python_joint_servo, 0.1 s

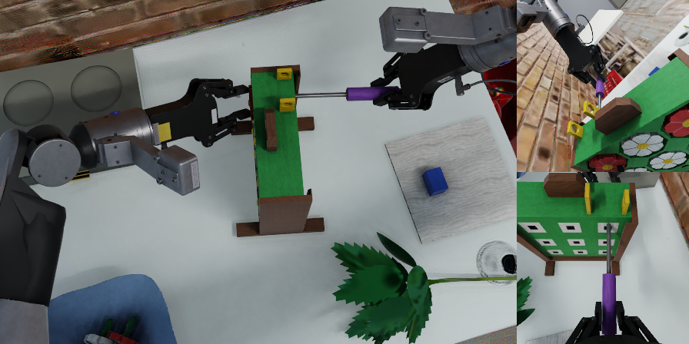R joints 70 69 -78 -86 37 18 64, 453 -246 184, 14 58 -80, 97 -22 1, 17. L joints -35 20 37 -71 9 -29 -55, 496 -58 174, 16 -92 -35, -69 15 -71, 26. Camera 157 14 980, 28 -8 -96, -28 -96 0
right.servo_j([1.224, 1.206, -1.369, -1.503, 0.642, 0.308, 1.118])
right.gripper.move(0.017)
left.servo_j([-0.618, 0.355, 0.650, -1.237, 0.152, -0.505, -0.953])
left.gripper.move(0.026)

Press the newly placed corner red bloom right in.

right.gripper.move(0.000)
left.servo_j([-0.615, 0.344, 0.656, -1.243, 0.162, -0.495, -0.946])
left.gripper.move(0.025)
